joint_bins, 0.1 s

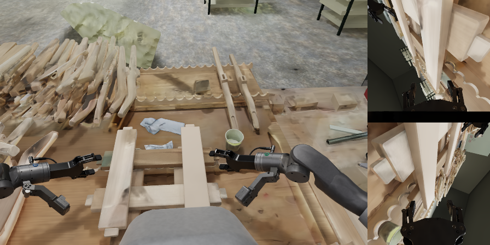R joints 73 67 -77 -102 -24 -27 16, 502 -114 151, 47 77 -43, 0 49 87, 72. L joints -29 73 21 -86 30 -60 -17, 498 292 152, 50 -76 -41, 0 47 -88, 72. Camera -45 20 790, 76 -3 -65, -4 -100 0

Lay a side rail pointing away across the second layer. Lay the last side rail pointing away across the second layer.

125 129 134 127 129 126 133 254 126 130 128 128 126 127 126 254
